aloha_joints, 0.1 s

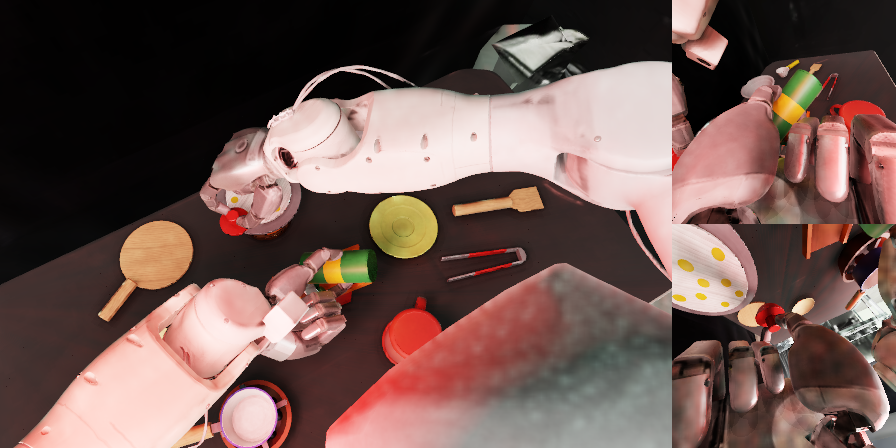R joints 100 -18 -19 70 -77 10 -3, 534 65 169, -11 32 -94, -93 -37 -2, 16, tips -41 -85 195, -38 -106 194, -23 -78 100, -3 -80 92, 15 -86 82. L joints 102 -40 -30 103 65 -19 -28, 377 -36 176, 17 -98 -2, -50 -7 -86, 45, tips -46 75 196, -47 131 198, -19 78 98, 1 79 92, 19 85 82. Camera 203 79 817, 34 -20 -92, -51 -86 0
[1.782, -0.706, -0.530, 1.804, 1.140, -0.334, -0.496, 0.46, -0.046, 0.075, 0.196, -0.047, 0.131, 0.198, -0.019, 0.078, 0.098, 0.001, 0.079, 0.092, 0.019, 0.085, 0.082, 1.747, -0.313, -0.331, 1.214, -1.351, 0.175, -0.051, 0.17, -0.041, -0.085, 0.195, -0.038, -0.106, 0.194, -0.023, -0.078, 0.100, -0.003, -0.080, 0.092, 0.015, -0.086, 0.082]

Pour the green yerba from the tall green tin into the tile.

[1.867, -0.794, -0.613, 1.863, 0.871, -0.251, -0.458, 0.00, -0.047, 0.075, 0.196, -0.046, 0.130, 0.198, -0.019, 0.078, 0.098, 0.001, 0.079, 0.092, 0.019, 0.085, 0.082, 1.747, -0.313, -0.331, 1.214, -1.351, 0.175, -0.051, 0.00, -0.041, -0.085, 0.195, -0.038, -0.106, 0.194, -0.023, -0.078, 0.100, -0.003, -0.080, 0.092, 0.015, -0.086, 0.082]
